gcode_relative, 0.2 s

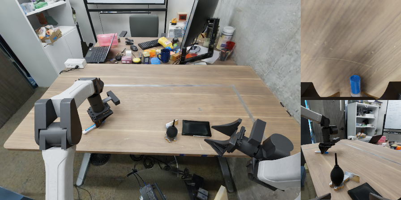R 331 -229 112, 60 80 0, 80 -60 0, 74. L 444 312 12, 1 0 -100, -76 -65 -1, 43. Camera 27 13 633, 69 2 -72, 2 -100 0

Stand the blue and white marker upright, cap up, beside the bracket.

T2 G91 G1 X1.2 Y-0.2 Z-0.9 A0.2 B0.1 C-0.2 S43.8
